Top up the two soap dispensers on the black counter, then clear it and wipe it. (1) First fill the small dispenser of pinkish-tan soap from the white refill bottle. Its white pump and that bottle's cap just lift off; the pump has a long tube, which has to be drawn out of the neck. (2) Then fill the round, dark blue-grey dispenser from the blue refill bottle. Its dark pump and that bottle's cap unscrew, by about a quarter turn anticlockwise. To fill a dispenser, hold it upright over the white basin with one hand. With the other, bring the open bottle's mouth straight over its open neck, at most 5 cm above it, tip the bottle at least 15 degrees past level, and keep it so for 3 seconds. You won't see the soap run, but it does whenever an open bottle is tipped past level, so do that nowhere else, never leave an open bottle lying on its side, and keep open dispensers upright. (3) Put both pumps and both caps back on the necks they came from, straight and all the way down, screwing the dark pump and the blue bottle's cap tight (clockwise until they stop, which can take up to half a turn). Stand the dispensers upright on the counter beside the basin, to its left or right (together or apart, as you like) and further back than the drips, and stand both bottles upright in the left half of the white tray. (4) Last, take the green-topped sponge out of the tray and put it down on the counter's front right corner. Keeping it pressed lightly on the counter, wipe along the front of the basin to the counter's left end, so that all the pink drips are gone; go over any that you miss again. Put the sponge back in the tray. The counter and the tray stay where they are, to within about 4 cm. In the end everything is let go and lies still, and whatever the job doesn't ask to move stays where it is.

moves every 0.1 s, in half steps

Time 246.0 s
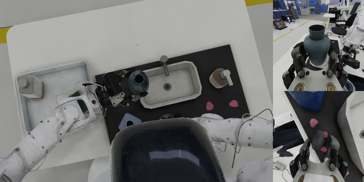C582 R528835262446583510519501598059e628739245 L508776296590505544544500410073e401746212

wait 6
R510474497502500502507
R523448496502500504507
R516444498505504511512
R500450500508508519509
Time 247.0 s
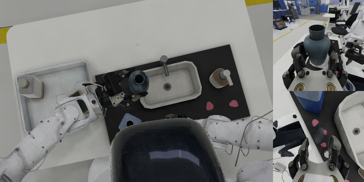C582 R529826261441580512520500598070e632734243 L508776296590505544544500410073e401746212

R483468492509510525513
R475482489511512529509
R471488485511512531513
R471490485509512531509
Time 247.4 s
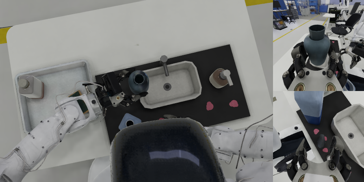C582 R523820260426563524529497596085e634734239 L508776296590505544544500410073e401746212

R469490487509512531514
R469490487511512531510
R469490487511510531513
R471492487509510529509
